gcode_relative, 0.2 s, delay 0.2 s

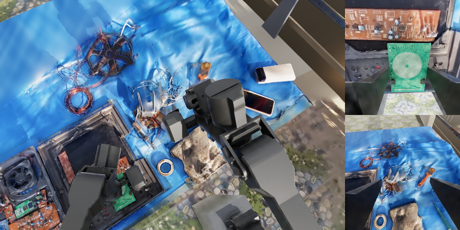R 354 -225 281, 78 1 -63, 1 -100 -1, 86. L 266 58 54, -1 0 -100, 3 -100 0, 60. Camera 181 -87 777, 30 -15 -94, -45 -89 0

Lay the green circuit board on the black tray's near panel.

T2 G91 G1 X-0.5 Y0.5 Z-0.1 A0.0 B0.0 C0.5 S43.8
